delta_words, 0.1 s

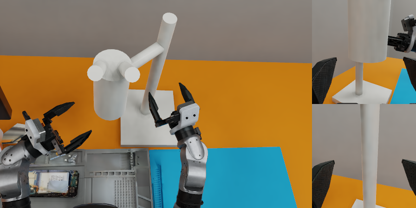R 134 700 432, -41 -15 90, 91 1 42, 82. L -75 714 346, 80 -28 54, 56 -2 -83, 82. Camera 964, 13 86 49, 99 -15 0

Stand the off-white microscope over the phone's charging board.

R left 2 up 4 tipaway 1 L right 2 up 3 near 1 tipaway 1 cw 1
